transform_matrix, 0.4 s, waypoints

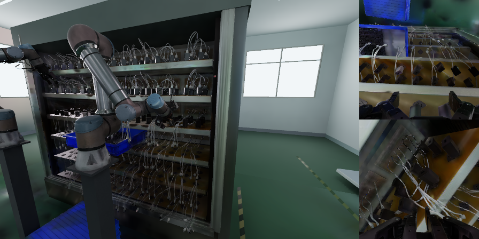R 423 -645 98, 86 6 -51, -38 -58 -72, 17. L 367 462 364, 49 -2 -87, 0 100 -2, 87. Camera -471 -1025 295, 92 33 -19, 34 -94 0
right matrix: 0.341 -0.382 0.859 0.423 -0.811 -0.582 0.062 -0.645 0.476 -0.718 -0.508 0.098; gripper: 0.017
left matrix: -0.874 -0.001 0.485 0.367 -0.012 1.000 -0.019 0.462 -0.485 -0.022 -0.874 0.364; gripper: 0.087

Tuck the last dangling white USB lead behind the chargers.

right matrix: 0.443 -0.083 0.893 0.389 -0.188 -0.982 0.001 -0.614 0.877 -0.169 -0.450 0.093
